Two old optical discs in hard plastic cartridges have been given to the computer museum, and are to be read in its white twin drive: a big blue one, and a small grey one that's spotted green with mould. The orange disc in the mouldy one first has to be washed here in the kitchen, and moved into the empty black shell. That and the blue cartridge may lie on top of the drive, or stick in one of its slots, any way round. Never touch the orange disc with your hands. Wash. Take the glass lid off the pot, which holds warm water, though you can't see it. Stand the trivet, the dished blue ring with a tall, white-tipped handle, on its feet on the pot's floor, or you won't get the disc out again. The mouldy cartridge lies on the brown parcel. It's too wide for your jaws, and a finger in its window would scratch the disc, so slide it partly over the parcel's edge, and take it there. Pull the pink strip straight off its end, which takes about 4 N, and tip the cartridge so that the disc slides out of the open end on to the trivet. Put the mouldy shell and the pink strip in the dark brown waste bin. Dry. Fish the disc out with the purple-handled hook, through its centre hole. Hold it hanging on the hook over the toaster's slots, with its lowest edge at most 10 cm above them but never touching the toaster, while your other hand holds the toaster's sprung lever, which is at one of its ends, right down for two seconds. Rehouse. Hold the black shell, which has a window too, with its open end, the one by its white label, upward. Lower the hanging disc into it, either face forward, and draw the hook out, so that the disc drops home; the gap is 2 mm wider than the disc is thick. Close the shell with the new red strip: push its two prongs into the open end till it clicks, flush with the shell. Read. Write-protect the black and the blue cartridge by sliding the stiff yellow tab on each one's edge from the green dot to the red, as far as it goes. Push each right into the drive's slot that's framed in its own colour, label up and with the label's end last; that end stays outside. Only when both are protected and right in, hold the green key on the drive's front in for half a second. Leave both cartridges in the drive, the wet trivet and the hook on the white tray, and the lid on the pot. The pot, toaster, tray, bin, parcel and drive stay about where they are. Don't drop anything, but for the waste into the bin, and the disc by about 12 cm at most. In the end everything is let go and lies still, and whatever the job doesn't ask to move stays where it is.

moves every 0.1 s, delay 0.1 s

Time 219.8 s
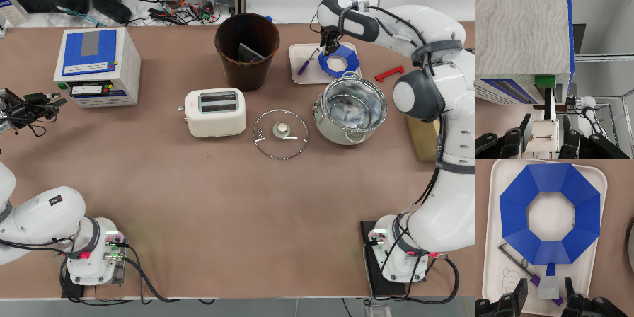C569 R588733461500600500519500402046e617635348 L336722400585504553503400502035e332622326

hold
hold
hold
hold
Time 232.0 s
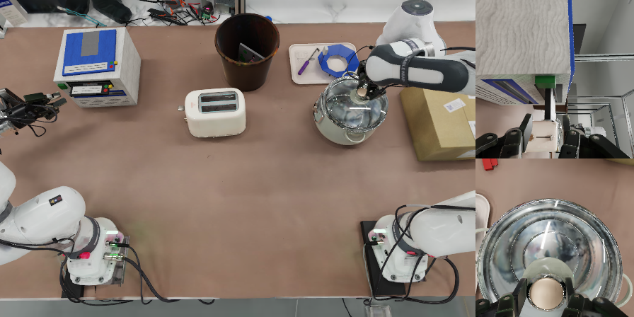C569 R609714395503600499527498404046e632592293 L336722400585504553503400502035e332622327

R500493494
R500495494
R500497496
R499500498
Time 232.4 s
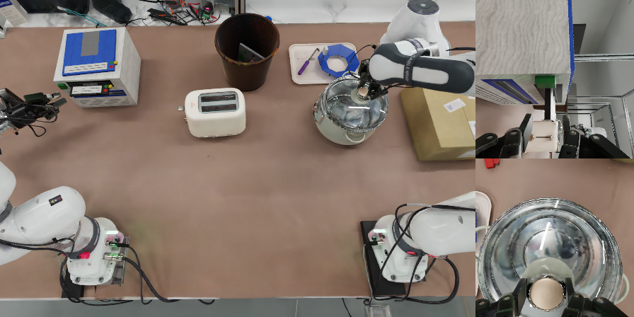C569 R609712394500600500528500404046e633591290 L336722400585504553503400502035e332622327

R499501500
R499502501
R500502502
R500501503
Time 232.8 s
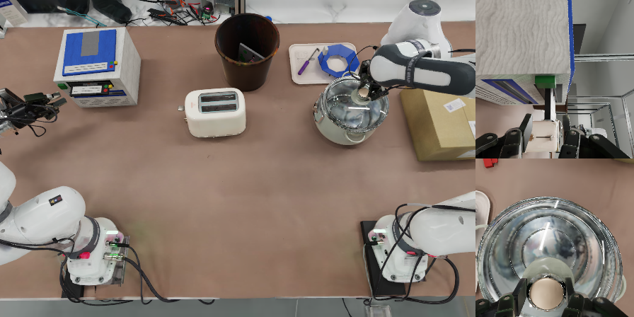C569 R609712393500600500528500404046e633591289 L336722400585504553503400502035e332622327

R500501503
R500501502
R500502502
R500502502
R500502502
R500502502
R500502502
R500501502
R500501502
R500500502
R500499502
R500499502
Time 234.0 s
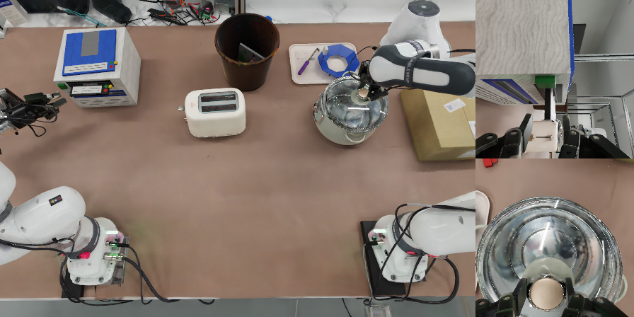C569 R609712394500600500528500404046e633591290 L336722400585504553503400502035e332622327

R500498502
R500499502
hold
hold
hold
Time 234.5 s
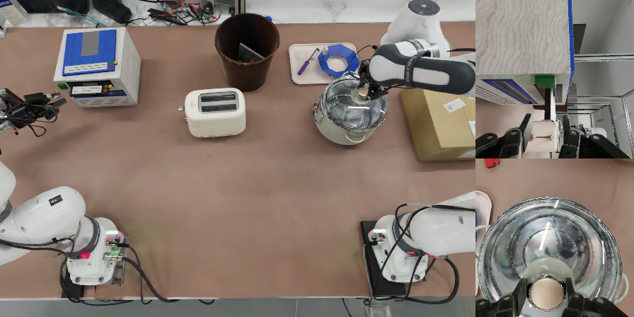C569 R609712394500600500528500404046e633591290 L336722400585504553503400502035e332622327

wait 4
R499503500
R498507501
R498510501
R498512502
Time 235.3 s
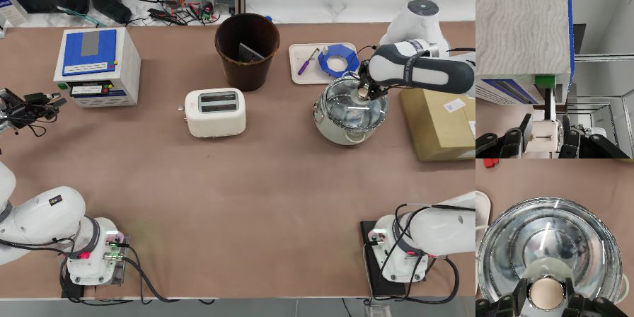C569 R609713394500600500528499404046e633592291 L336722400585504553503400502035e332622327

R497513502
R498512502
R498509501
R498505501
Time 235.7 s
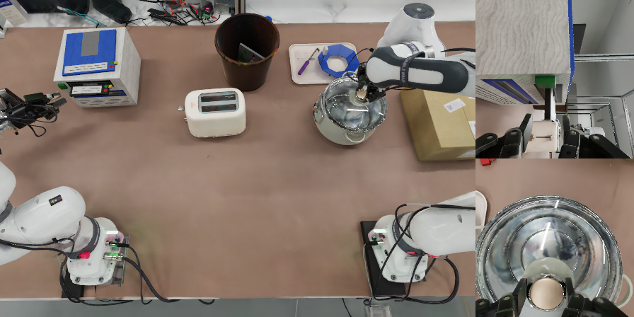C569 R609716394501600499527499404046e632592293 L336722400585504553503400502035e332622327

R498502500
R498501500
R498500500
R498500500
R498501499
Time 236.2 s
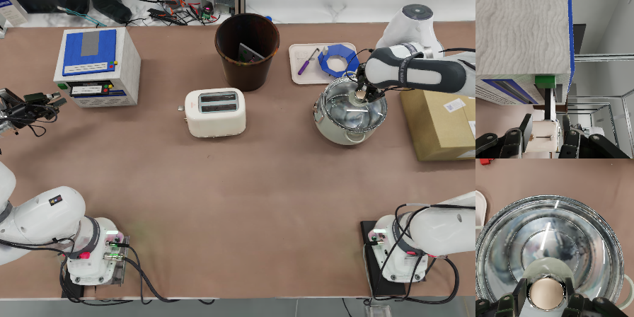C569 R609717395501600499527499404046e632592294 L336722400585504553503400502035e332622327

R498501498
R499501497
R499501497
R499501497
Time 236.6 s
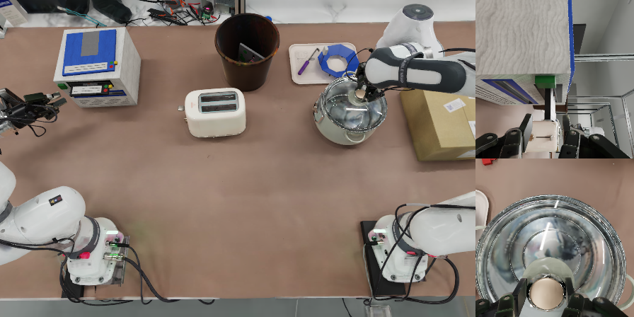C569 R609717395500600500527500404046e632592294 L336722400585504553503400502035e332622327

R499501497
R499500498
hold
hold
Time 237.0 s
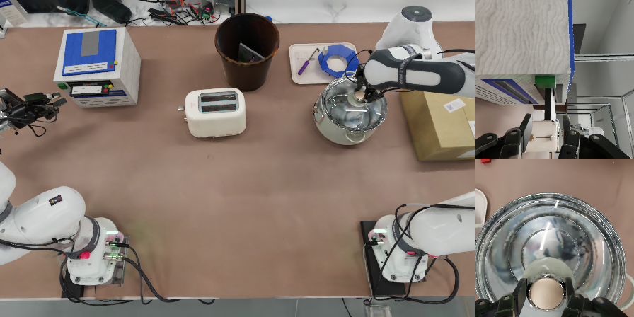C569 R608717395500600500528500404046e632592294 L336722400585504553503400502035e332622327

R501498500
R501498500
R501498500
R501498500
R501498499
R500498499
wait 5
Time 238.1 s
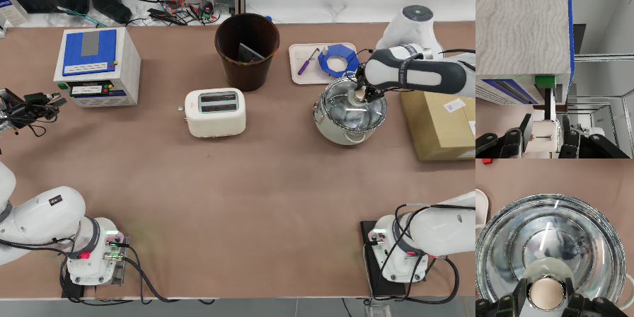C569 R608717395500600500528500404046e632592293 L336722400585504553503400502035e332622327

hold
hold
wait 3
R500500500500500500524
R501500500500500500524
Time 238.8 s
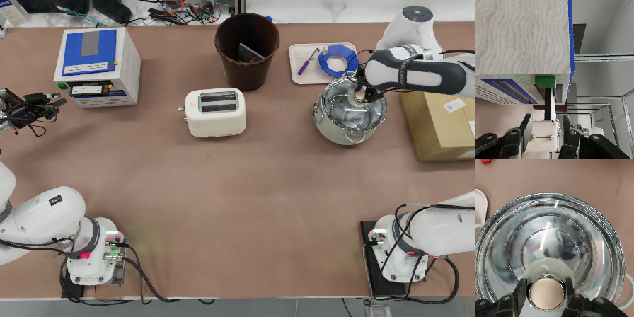C569 R608717395500600500528500404046e632592293 L336722400585504553503400502035e332622327

R501500500500500500524
R501501500500500500516
R501504499
R501506498
